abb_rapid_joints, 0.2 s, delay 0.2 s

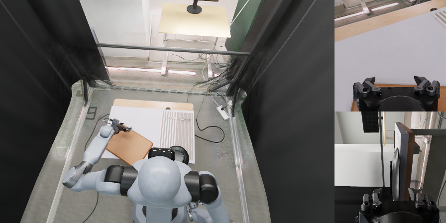R joints -101 62 -7 69 108 12 -76, 135 -155 15, 93 38 0, 0 0 -100, 61. L joints -116 38 164 -92 -37 39 16, 496 340 55, 54 -27 -80, -41 -91 3, 88. Camera -84 -15 1417, 48 1 -88, 7 -100 3
T_ROB_R: MoveAbsJ [-101.0,61.6,-6.7,68.6,108.5,11.7,-76.2], vmax, fine, tool0;
T_ROB_R: g_MoveTo 60.7;
T_ROB_L: MoveAbsJ [-116.3,37.8,163.5,-92.0,-37.5,39.1,16.2], vmax, fine, tool0;
T_ROB_L: g_MoveTo 88.5;

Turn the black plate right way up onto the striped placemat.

T_ROB_R: MoveAbsJ [-101.1,61.6,-6.5,68.5,108.6,11.6,-76.0], vmax, fine, tool0;
T_ROB_R: g_MoveTo 59.7;
T_ROB_L: MoveAbsJ [-120.0,40.2,164.5,-90.0,-32.1,41.2,19.0], vmax, fine, tool0;
T_ROB_L: g_MoveTo 89.8;
